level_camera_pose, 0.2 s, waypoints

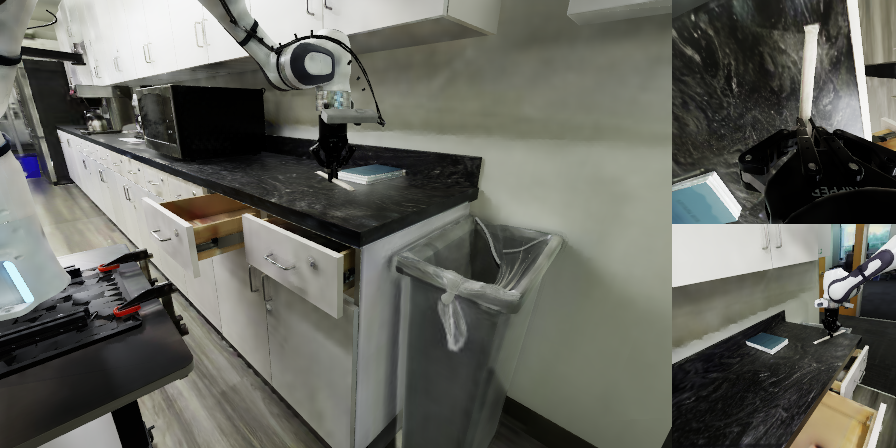R -7 177 870, 0 100 1, -91 0 -41, 9. Camera 248, 0 34 94, 100 -1 0
R498544468500600501409500459009

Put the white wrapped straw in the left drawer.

R497544468500600501409500459009
